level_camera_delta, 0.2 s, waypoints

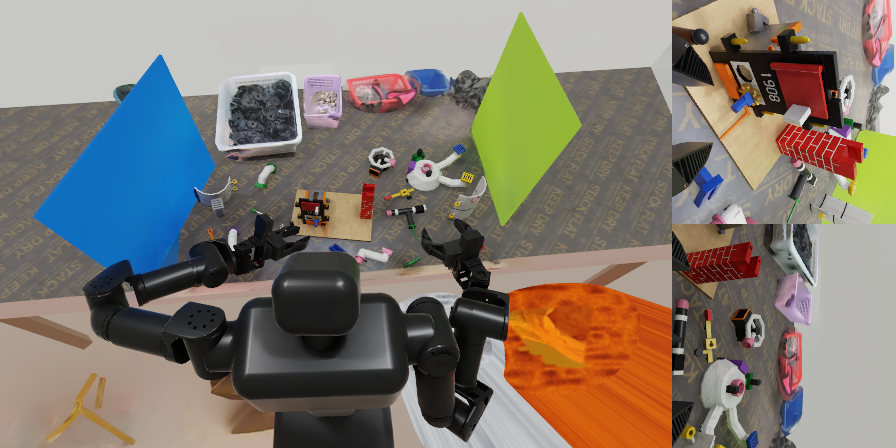R 286 961 544, -28 26 93, 96 -1 29, 94. L -125 1103 580, 69 46 56, 68 -17 -71, 48. Camera 1178, -1 87 49, 100 1 0

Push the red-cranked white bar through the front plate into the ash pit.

L490499502506516508501
